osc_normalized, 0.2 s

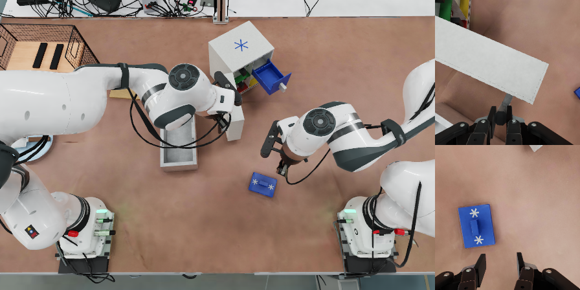R 168 -203 149, 2 2 -100, 91 -42 1, 44. L 319 21 207, 16 -24 -96, -82 -57 1, 17. Camera -90 27 1044, 34 0 -94, 0 -100 0

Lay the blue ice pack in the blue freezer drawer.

[-0.058, 0.043, -0.044, -0.009, 0.005, 0.033, 0.01, 0.000, 0.000, 0.000, 0.000, 0.000, 0.000, 1.00]
